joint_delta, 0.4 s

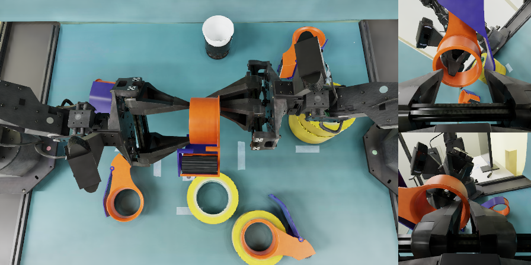R joints -9 -4 48 -11 -44 20, 38 -9 252, 1 100 0, 98 -1 -21, 6. L joints 0 -9 55 2 -47 51, 2 41 249, -1 -100 1, -61 -1 -79, 61. Camera -135 -4 679, 28 4 -96, 1 -100 -4

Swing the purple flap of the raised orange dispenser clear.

R502499499499499503494 L461542500455453531501
